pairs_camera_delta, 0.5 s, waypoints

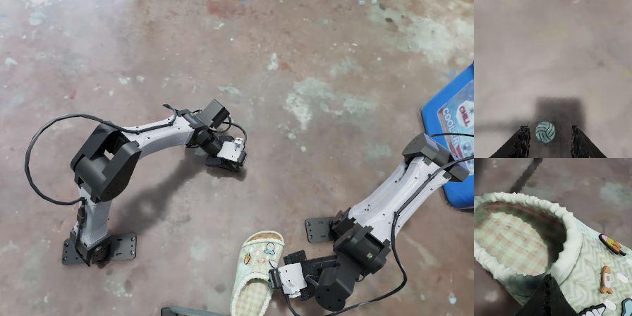R 91 302 721, -76 37 53, -23 -92 31, 0. L -4 25 904, 60 55 58, -42 83 -36, 31. Camera 883, 4 -35 -93

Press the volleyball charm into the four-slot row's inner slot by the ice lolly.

R: position x=+0 y=+0 z=+0 | L: position x=+6 y=+1 z=+8 rotation rx=+0.2 ry=+1.0 rz=-0.5 grip=+1
